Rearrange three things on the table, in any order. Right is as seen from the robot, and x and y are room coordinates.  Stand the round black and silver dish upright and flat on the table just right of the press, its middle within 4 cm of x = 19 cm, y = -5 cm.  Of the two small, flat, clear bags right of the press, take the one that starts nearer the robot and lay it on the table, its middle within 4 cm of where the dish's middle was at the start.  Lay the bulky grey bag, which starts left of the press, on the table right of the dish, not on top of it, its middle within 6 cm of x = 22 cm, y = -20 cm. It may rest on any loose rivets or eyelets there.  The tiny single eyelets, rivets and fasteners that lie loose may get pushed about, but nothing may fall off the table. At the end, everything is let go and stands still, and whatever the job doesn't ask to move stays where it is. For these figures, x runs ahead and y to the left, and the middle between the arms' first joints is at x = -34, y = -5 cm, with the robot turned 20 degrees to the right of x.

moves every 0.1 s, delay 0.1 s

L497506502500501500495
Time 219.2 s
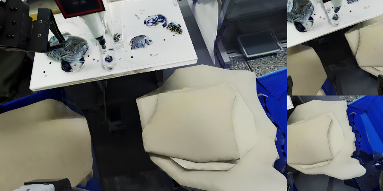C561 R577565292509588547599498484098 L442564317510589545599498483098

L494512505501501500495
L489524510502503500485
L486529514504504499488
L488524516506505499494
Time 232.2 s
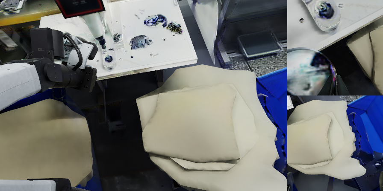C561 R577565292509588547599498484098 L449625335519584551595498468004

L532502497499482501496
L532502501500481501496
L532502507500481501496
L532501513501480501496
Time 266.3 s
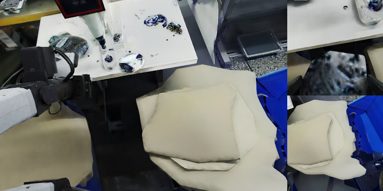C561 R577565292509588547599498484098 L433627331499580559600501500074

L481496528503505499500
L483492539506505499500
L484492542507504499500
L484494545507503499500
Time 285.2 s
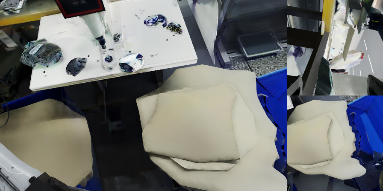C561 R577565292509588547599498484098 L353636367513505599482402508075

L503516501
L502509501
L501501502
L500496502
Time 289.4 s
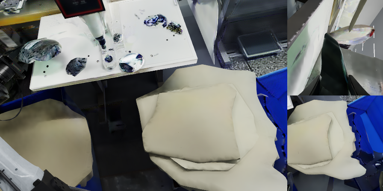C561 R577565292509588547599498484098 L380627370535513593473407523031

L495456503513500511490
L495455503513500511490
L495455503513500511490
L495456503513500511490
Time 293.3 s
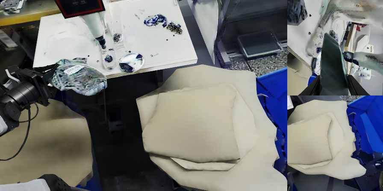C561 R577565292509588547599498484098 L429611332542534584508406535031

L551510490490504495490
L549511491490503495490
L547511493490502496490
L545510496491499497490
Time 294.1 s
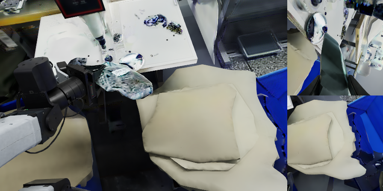C561 R577565292509588547599498484098 L462614331549545575512412545031

L534499516501484499490
L532498521502483499490
L531494526503481499490
L531485532506481499490
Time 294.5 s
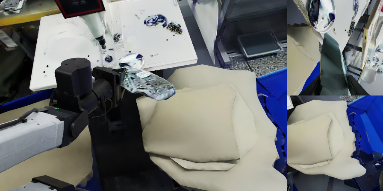C561 R577565292509588547599498484098 L477619330542552575513415552031

L531478538509481498490
L531477541510480497490
L526480538510481497490
L522485541509482497490
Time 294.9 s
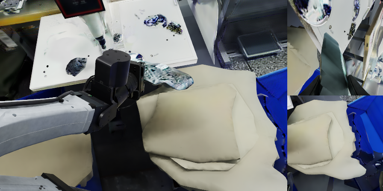C561 R577565292509588547599498484098 L489620337531554579511416553031

L518488544508483497490
L513489542507485497490
L509489544507486497490
L506492545507488498490
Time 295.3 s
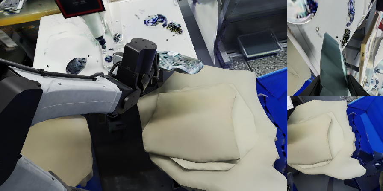C561 R577565292509588547599498484098 L496621348522552583506415552031

L504496547506489499490
L501501546505490499490
L495502543504490499490
L492501539504490499490
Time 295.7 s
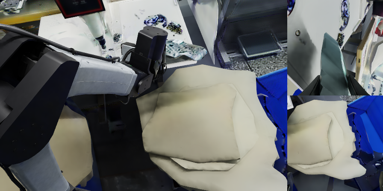C561 R577565292509588547599498484098 L500623361517550585503414551031

L493499532504491499490
L494500525504493499490
L496501520504494499490
L496502517504495499490
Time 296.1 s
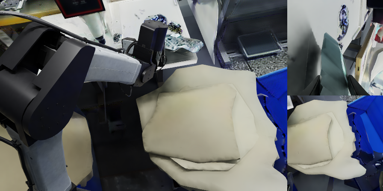C561 R577565292509588547599498484098 L499626368513550585501414551031

L496501517505495499490
L496498517505495498490
L496498515505495499490
L495501513504495499490
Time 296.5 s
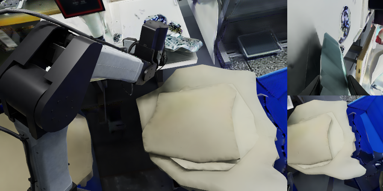C561 R577565292509588547599498484098 L499628371512550586501414550031

L495504511504496499490
L494505510503496499490
L494505509503496500490
L494504507502496500490
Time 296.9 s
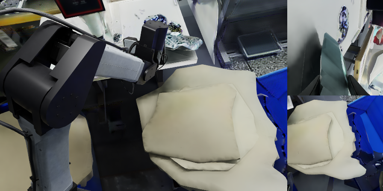C561 R577565292509588547599498484098 L499628373513548587499413549031

L494504506502496501490
L494504505501496501490
L494504505501496501490
L494504505501496501490
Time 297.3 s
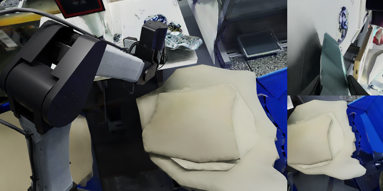C561 R577565292509588547599498484098 L499628373512548587499412548031

L494504504501497501490
L495503503
L495503501
L496503500
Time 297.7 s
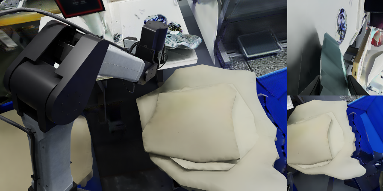C561 R577565292509588547599498484098 L499629374511546588498412547031

L497502499
L498502499
L499502499
L499502499
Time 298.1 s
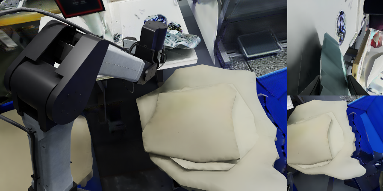C561 R577565292509588547599498484098 L498629375510546588498411546031

L500502499
L500502499
L500502499
L500502499
L500502499
L500502499
L500502499
L500502499
L499502499
L500502499
L500502499
L499502498
L499502498
L499503496499500500514
L499504495
L498505493499500500528
L499505492499500500516
L498506487499501501525
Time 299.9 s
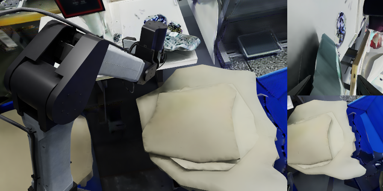C561 R577565292509588547599498484098 L498629375509546588497411546055

L497506482499501501518
L495505472499502501513
L495498467
L496486463501501499500
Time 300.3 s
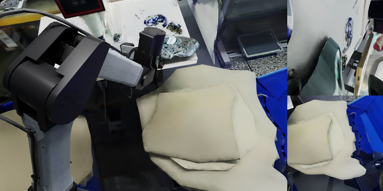C561 R577565292509588547599498484098 L495632371507548587498412548079

L498482460
L498476457500500501500
L496473456499499502500
L495478460498498503500
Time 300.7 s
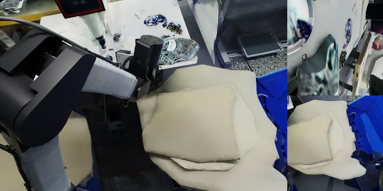C561 R577565292509588547599498484098 L494625361507546589496411546080

L487491449492497508500
L481503437486495513500
L478504430483495515500
L477499430483494516500
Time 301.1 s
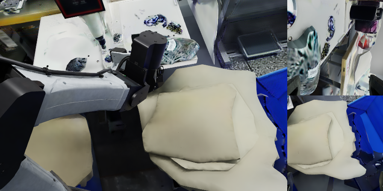C561 R577565292509588547599498484098 L494611350504542591492410542080

L476508442484494516500
L475520452483495516500
L478530467485497515500
L483529476487498513500
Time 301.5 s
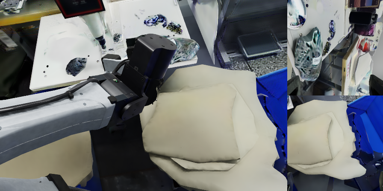C561 R577565292509588547599498484098 L491603337498546589493412546080

L488525482490500511500
L491522484491501510500
L493520486492502509500
L494519486492502508500
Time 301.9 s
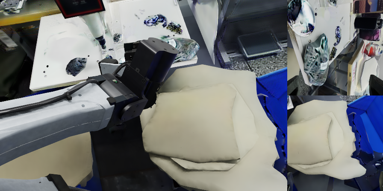C561 R577565292509588547599498484098 L489605335494550587496413550080

L494517488493502507500
L494515490494501506500
L495512493496501504500
L496508495497501503500
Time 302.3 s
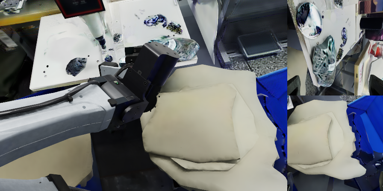C561 R577565292509588547599498484098 L488608332492553584500416554080

L498504498
hold
hold
hold
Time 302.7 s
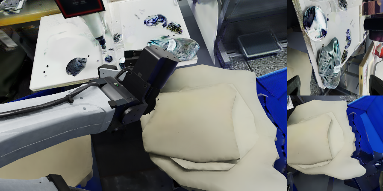C561 R577565292509588547599498484098 L487609331491555583502417555080

hold
hold
hold
hold
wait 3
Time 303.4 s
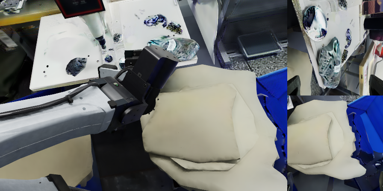C561 R577565292509588547599498484098 L487609331492555583503417556080

hold
hold
hold
hold
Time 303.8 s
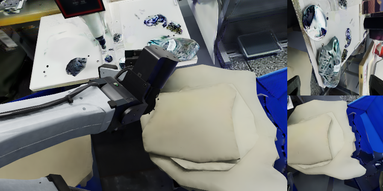C561 R577565292509588547599498484098 L487609331492555583503417555080

done
